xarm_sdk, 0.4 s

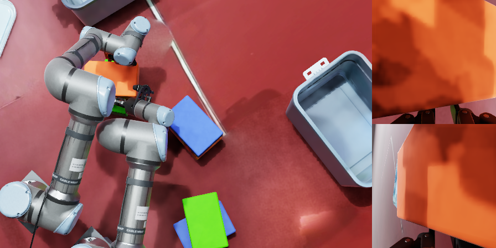R 483 264 148, -27 81 -52, 35 -42 -84, 24. L 608 372 157, -46 21 -86, -57 67 47, 24. Camera 329 -302 2411, 13 11 -99, 67 -74 0
right.set_servo_cartesian([483.3, 264.2, 147.9, -121.9, -9.7, 24.3])
right.set_gripper_position(229)
left.set_servo_cartesian([607.8, 371.8, 157.2, 151.7, -10.9, -133.8])
left.set_gripper_position(234)

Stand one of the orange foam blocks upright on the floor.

right.set_servo_cartesian([571.8, 216.0, 183.7, -136.4, -16.6, 35.3])
left.set_servo_cartesian([673.2, 336.7, 195.3, 167.5, -10.2, -128.6])
left.set_gripper_position(235)
